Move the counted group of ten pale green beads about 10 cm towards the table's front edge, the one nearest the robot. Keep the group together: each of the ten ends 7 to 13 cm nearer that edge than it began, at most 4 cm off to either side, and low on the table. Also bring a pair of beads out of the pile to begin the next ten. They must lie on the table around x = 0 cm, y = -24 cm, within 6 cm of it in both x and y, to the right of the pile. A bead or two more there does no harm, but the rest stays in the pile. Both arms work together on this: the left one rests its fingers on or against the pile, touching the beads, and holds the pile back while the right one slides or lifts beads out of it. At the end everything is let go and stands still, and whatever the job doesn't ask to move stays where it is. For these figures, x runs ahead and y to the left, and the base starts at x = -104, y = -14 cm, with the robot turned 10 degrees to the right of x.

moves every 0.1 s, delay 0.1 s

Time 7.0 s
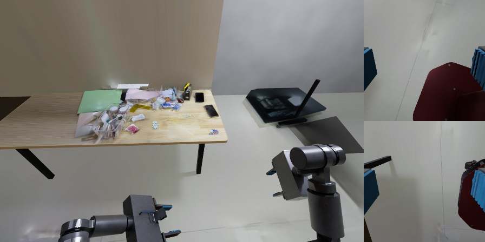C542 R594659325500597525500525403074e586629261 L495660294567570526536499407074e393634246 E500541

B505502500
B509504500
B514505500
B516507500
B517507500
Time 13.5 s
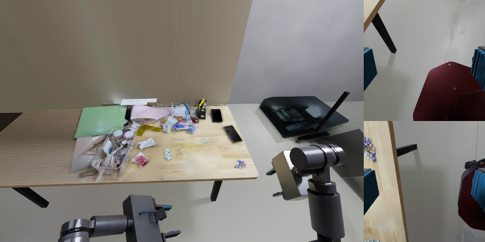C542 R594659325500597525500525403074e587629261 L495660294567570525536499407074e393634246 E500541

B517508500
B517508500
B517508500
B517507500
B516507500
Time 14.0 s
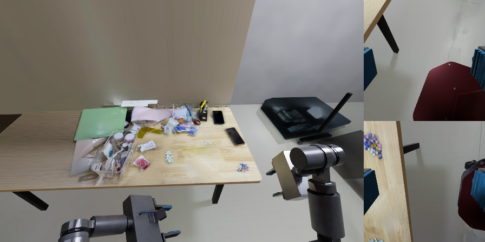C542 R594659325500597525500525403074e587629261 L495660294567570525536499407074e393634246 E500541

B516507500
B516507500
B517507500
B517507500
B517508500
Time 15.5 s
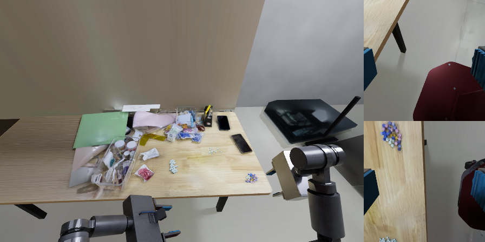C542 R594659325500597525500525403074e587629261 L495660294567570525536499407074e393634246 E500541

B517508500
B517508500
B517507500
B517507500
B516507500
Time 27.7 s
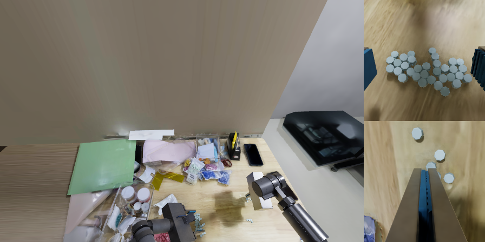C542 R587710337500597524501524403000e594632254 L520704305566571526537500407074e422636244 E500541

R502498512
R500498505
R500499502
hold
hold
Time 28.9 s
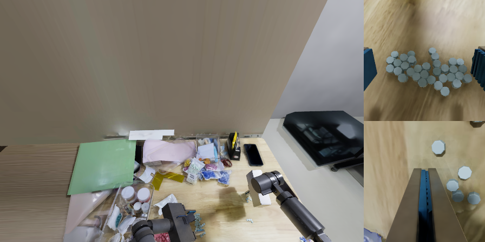C542 R588714339500597524501524403000e594631257 L520704305566571526537500407074e422636244 E500541

R501501483
R501500480
R501500478
R501501479
R501501479
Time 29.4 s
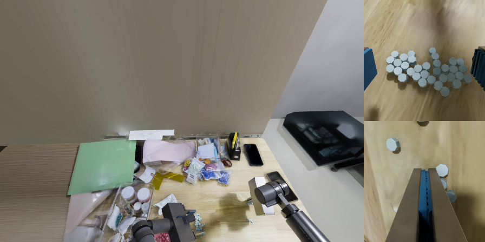C542 R588714330500597525501525403000e595634248 L520704305566571526537500407074e422636244 E500541

R500500479
R500500479
R501500479
R501500480
R500500480
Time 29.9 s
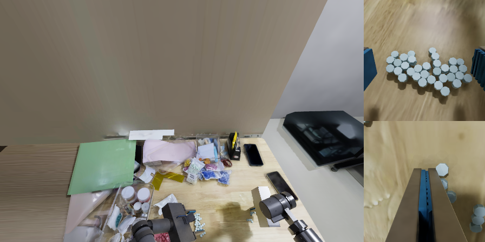C542 R588714320500597525501525403000e596636237 L520704305566571526537500407074e422636244 E500541

R500500486
R500500493
R500493500
R501487505
R503489512
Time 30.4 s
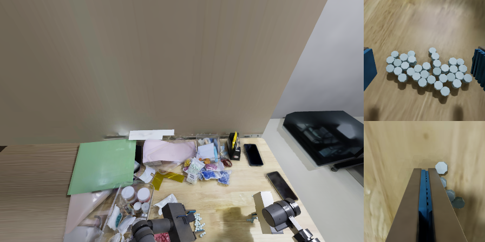C542 R588713315500597524501524403000e597636234 L520704305566571526537500407074e422636244 E500541

R505494517
R509496529
R512497539
R513496542
R512496541
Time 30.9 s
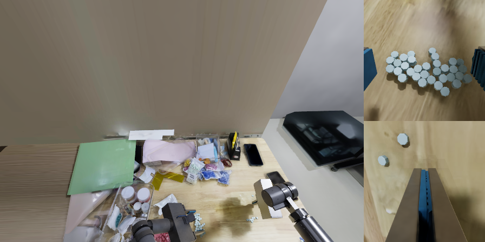C542 R593710329500597523501523403000e598634246 L520704305566571526537500407074e422636244 E500541

R510496534
R508496528
R505498518
R503498511
R501499504
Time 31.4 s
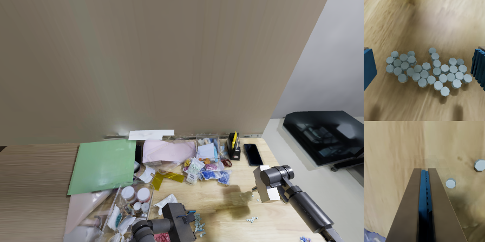C542 R597709343500597524501524403000e599629260 L520704305566571526537500407074e422636244 E500541

R500499502
hold
hold
hold
R498499494
R495499488
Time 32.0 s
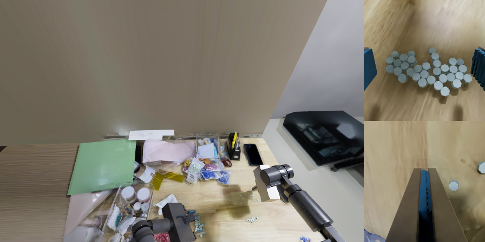C542 R597709344500597525501525403000e599630258 L520704305566571526537500407074e422636244 E500541

R489501475
R484501465
R484501463500501500500
R486501467
R489502475
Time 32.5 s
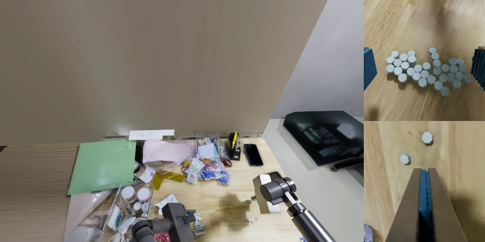C542 R590709328500597525500525403000e597634246 L520704305566571526537500407074e422636244 E500541

R492502482
R495507489
R498513493
R500512495
R500509496
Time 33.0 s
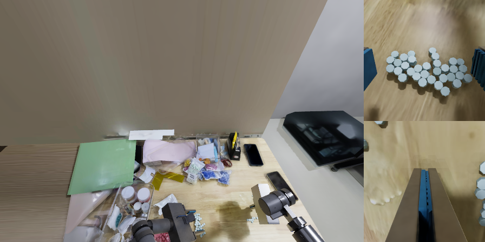C542 R588713322500597525500525403000e596635239 L520704305566571526537500407074e422636244 E500541

R500504491
R500501486
R500500487
R500500490
R500494497
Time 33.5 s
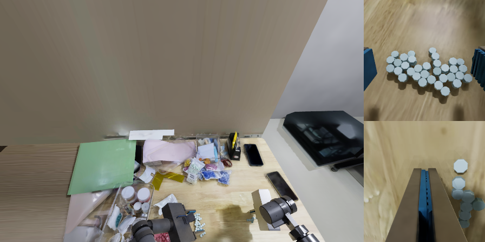C542 R588714317500597525500525403000e596636235 L520704305566571526537500407074e422636244 E500541

R500488503
R503489510
R505493514
R509495525
R513497535
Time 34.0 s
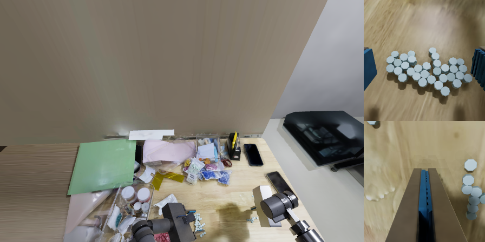C542 R589711321500597524500524403000e596635239 L520704305566571526537500407074e422636243 E500541

R515496540
R515496540
R512496534
R509496527
R506498518
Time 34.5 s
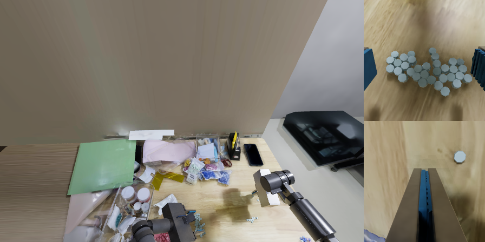C542 R596710341500597524500524403000e598631257 L520704305566571526537500407074e422636244 E500541

R503498511
R501499504
hold
hold
hold
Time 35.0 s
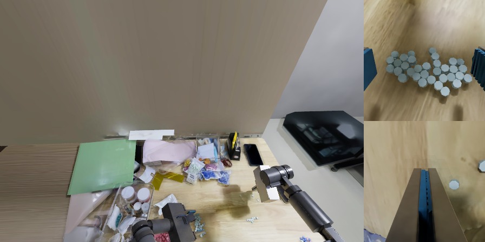C542 R597709343500597524500524403000e599629261 L520704305566571526537500407074e422636244 E500541

R499505499499492500500
R497510499499484500500
R498511498500487501500
R499510497500492501500
R501506493500496500500
R502502489
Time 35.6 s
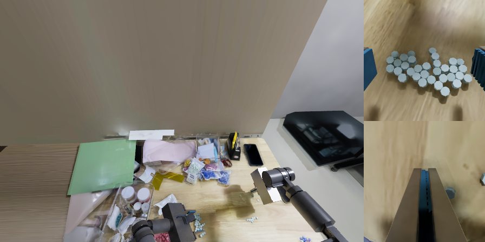C542 R596714342495597524518524405000e601629260 L520704305566571526537500407074e422636244 E500541

R503501484
R504501481
R504501479500506500500
R503500479500511500500
R502500479499512500500
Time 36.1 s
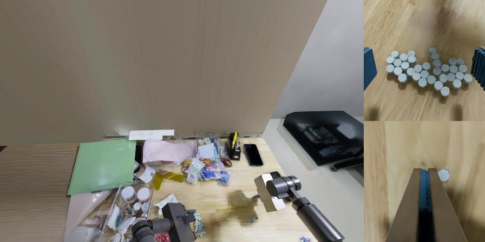C542 R599714333497597525511525404000e602632250 L520704305566571526537500407074e422636244 E500541

R502501480499513500500
R501500479500507499500
R500500478
R500501477
R500500478
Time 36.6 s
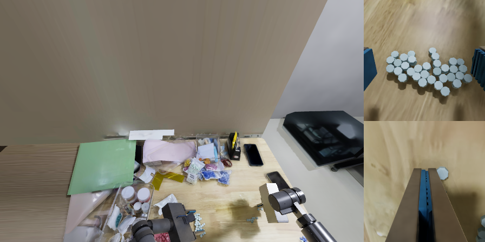C542 R598714322500597525501525403000e601635239 L520704305566571526537500407074e422636244 E500541

R500500479
R501500479
R501500485
R500500491
R500493498
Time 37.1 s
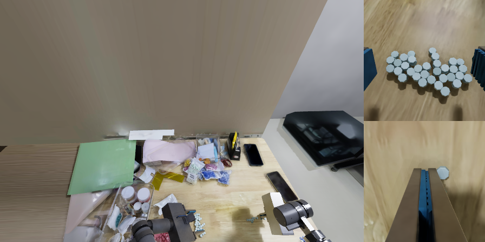C542 R598714314500597524501524403000e601636232 L520704305566571526537500407074e422636244 E500541

R500486503
R495483510
R490482515
R488484516
R487485516
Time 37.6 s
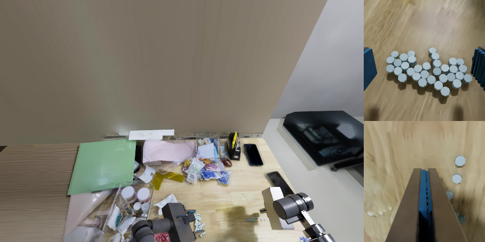C542 R596707318500597524500524403000e600636235 L520704305566571526537500407074e422636244 E500541

R491489512
R494493507
R498497503
hold
hold
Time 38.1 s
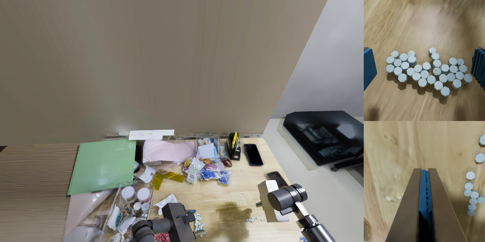C542 R593704322500597524500524403000e598635240 L520704305566571526537500407074e422636243 E500541

hold
R493500499499498500514 L501501498500500501489
R487500497498495500507 L503502495500500501489
R472500494496488499508 L504503492500500500482
R459501491494483498508 L504504491500500500485
R449501490493479498517 L504504492500500500481
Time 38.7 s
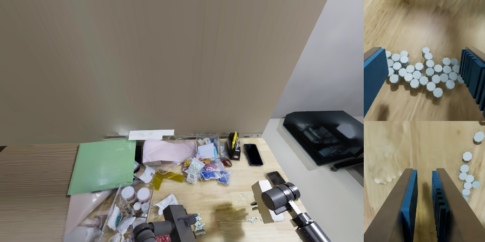C542 R582704319499598518516518403015e594635243 L522706303565571526537500407052e424636241 E500541

R447501489493478497514 L504503492500500500485
R444501488493477497519 L503503491500500500481
R444501488492477498515 L503504491500500500485
R446501489493478498517 L504504492500500500480
R448501490494479497512 L504504492500500499484
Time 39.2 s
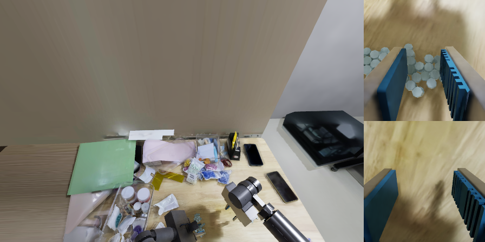C542 R553706313499600504556504417052e582631252 L524708298565571526537501407015e426636238 E500541

R453503491496489498500 L503504493500500499485
R458504492e483491510 L503505494500500500489
R466505493e491493508 L502505496
R474505495 L501506498
R482502497 L500505500
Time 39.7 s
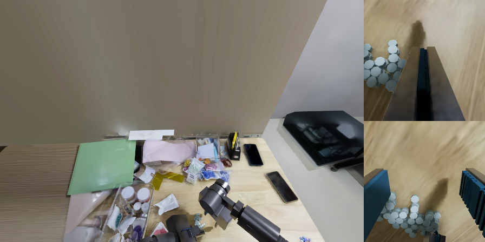C542 R534708309501600500564499423055e572627258 L525710296566571526537500407000e427636236 E500541

R489501498 L500504500
R496501499e504498504
Re506499504 Le497500504
Le497500504
hold
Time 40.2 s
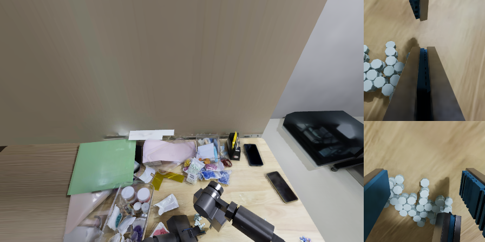C542 R530709308501600500564499423055e570626259 L526711296566570527538499407000e427636237 E500541

hold
hold
hold
R499502499500502501488
R500505499500505500488
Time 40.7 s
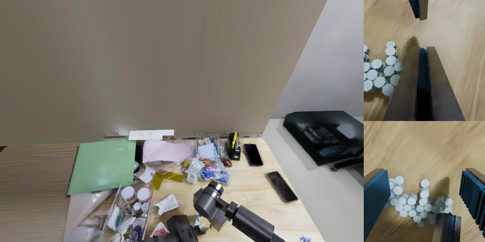C542 R530709308500600500564500423052e570626259 L526711296566570527538500407000e427636237 E500541

R500507499500506500480
R500508498500507500484e506500503 L500500500
R499508498500506500482e507499504
R501508498500505500486
R499507498500503500495
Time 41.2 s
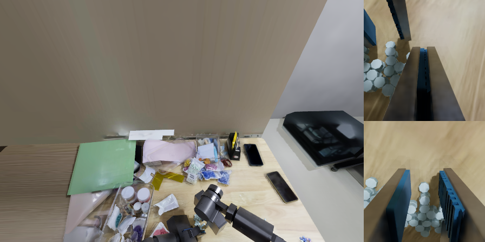C542 R529713307500600500554500416018e571626260 L526711296566570527537500407000e427636237 E500541

R498506498
R497503497e504498504
R494501497e505498505
R496500497
R496499498
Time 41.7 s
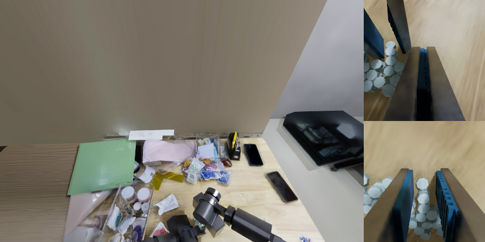C542 R528715305500600500553500415017e572625261 L526711296566570527537500407000e427636237 E500541

R498500499500500500490
R500500500500500500490
R500499500
hold
hold
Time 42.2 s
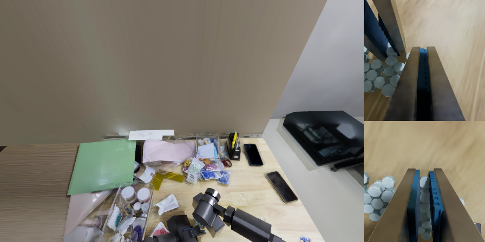C542 R527715305500600500553500415007e572625261 L526711296566570527537500407000e427636237 E500541

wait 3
R501496501
R503492501
R506490503e514499508
R509490506e517498511
R509492506
R507494504
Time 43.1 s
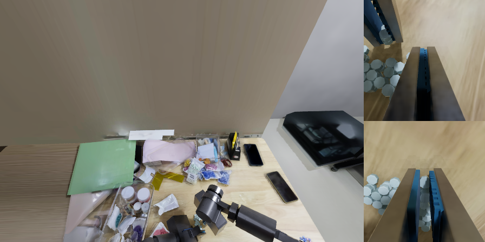C542 R530711307500600500553500415007e576625263 L526711296566570527537500407000e427636237 E500541

R503498501
hold
hold
hold
R505499505
R511500508
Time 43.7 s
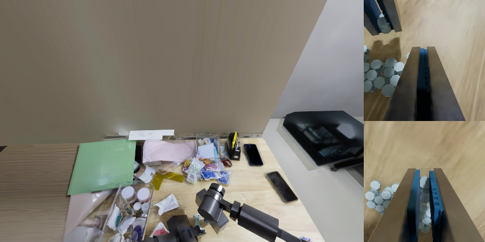C542 R531710307500600500553500415007e578625264 L526711296566570527537500407000e427636237 E500541

R523501517
R532501525
R533500526
R530500524
R523501518
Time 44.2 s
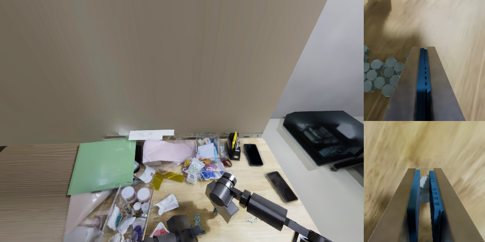C542 R546711319500600499554499416007e584623269 L526711296566570527537500407000e427636237 E500541

R518501514
R511505509
R506509505
R502509501
R500507501
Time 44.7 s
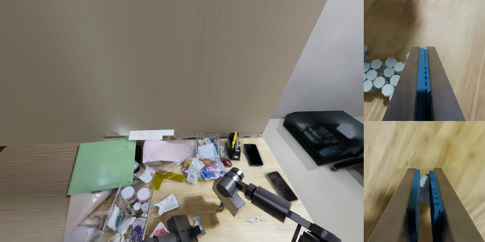C542 R552714323500600500553499415007e586622271 L526711296566570527537500407000e427636237 E500541

R499503501e502498503
Re504498502
hold
hold
hold
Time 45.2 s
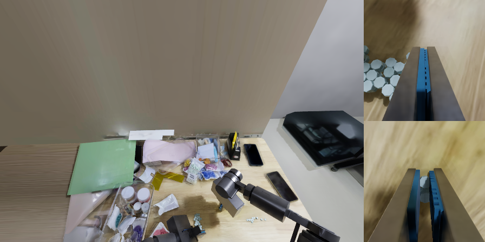C542 R551715323500600500553500415007e585621272 L526711296566570527537500407000e427636237 E500541

hold
hold
R500499500500500500507
R500499500500500500507
hold
